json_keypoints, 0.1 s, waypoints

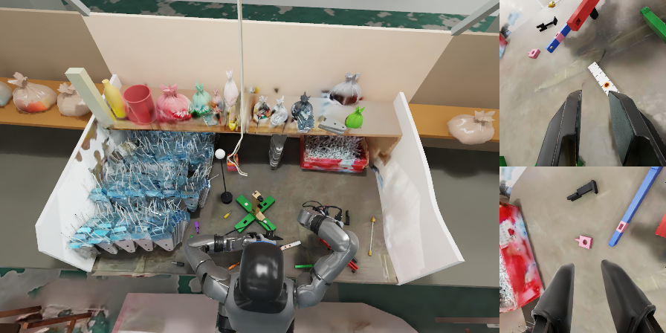R 297 -243 159, 40 -55 -74, -73 29 -61, 22. L 212 -75 60, 19 -89 -41, -85 6 -52, 22. Camera -134 31 1120, 56 4 -83, 7 -100 1
{"right": {"points": [248.9, -177.1, 247.1, 312.4, -248.7, 171.8, 281.5, -236.4, 145.9]}, "left": {"points": [189.4, 31.9, 109.7, 194.1, -73.9, 49.5, 229.9, -76.4, 71.3]}}

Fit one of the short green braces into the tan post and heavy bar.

{"right": {"points": [249.7, -181.2, 245.0, 311.1, -255.2, 170.2, 280.4, -243.6, 144.9]}, "left": {"points": [132.4, 2.4, 101.9, 128.2, -105.0, 44.5, 169.7, -101.5, 50.4]}}
